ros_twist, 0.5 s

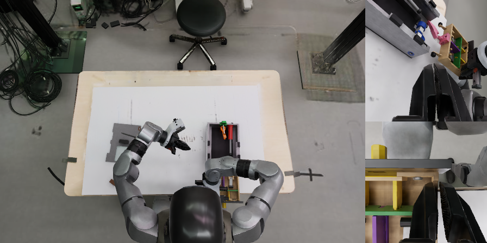R 93 -77 81, -50 2 -86, 2 100 1, 5. L 272 5 148, -26 -82 -51, -69 -21 69, 0. Camera 65 38 1115, 31 -1 -95, -1 -100 1

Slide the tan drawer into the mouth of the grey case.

right_twist: {linear: {x: 0.001, y: -0.001, z: -0.024}, angular: {x: 0.00, y: 0.00, z: 0.00}}
right_gripper: {position: 0.000}
left_twist: {linear: {x: 0.000, y: 0.001, z: 0.000}, angular: {x: 0.00, y: 0.00, z: 0.00}}
left_gripper: {position: 0.000}
